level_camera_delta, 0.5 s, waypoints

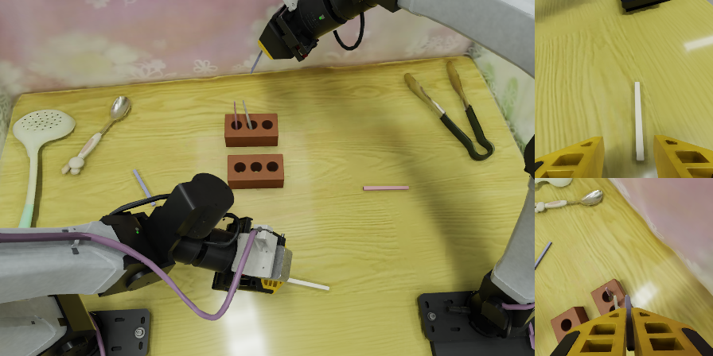R 7 435 438, -66 73 18, 43 18 89, 3. L 28 573 125, 83 55 -10, -17 9 -98, 32. Camera 634, 2 90 43, 100 -2 0

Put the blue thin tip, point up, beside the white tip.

R511561468499460463497 L500505499501501502501
